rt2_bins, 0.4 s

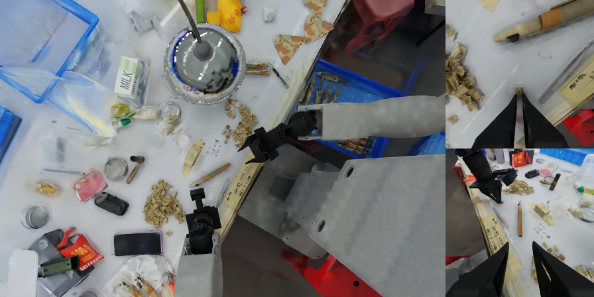R 318 -13 96, 43 70 -57, 86 -51 1, 42. L 343 218 13, 14 -14 -98, -75 -66 -2, 10. Camera 358 54 868, 4 -7 -100, -87 -49 0

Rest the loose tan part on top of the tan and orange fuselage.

0 128 128 128 129 128 128 134 128 119 155 127 129 128 255
